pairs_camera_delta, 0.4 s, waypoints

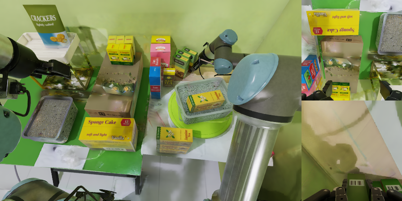R 265 -204 984, -29 27 92, -62 68 -39, 35. L -292 -77 478, 6 9 99, -100 -2 6, 87. Camera 771, -4 -53 -85

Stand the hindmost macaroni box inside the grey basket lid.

R: position x=+25 y=+12 z=-9 rotation rx=-0.3 ry=-0.3 rz=+0.2 grip=-1 | L: grip=+1
